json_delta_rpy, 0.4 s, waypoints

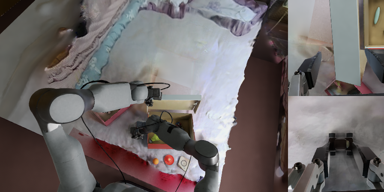R 383 211 12, -15 38 -91, 92 39 1, 35. L 567 156 345, 44 -9 -89, -86 -33 -39, 65. Camera 120 29 1289, 41 17 -90, 38 -93 0

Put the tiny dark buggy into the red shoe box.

{"right": {"position": {"x": 0.6, "y": -5.7, "z": 43.3}, "rotation": {"roll": -0.1, "pitch": 0.3, "yaw": -4.1}, "grip": 0.19}, "left": {"position": {"x": -0.1, "y": 0.0, "z": -0.2}, "rotation": {"roll": 0.0, "pitch": 0.0, "yaw": -0.1}, "grip": 0.64}}
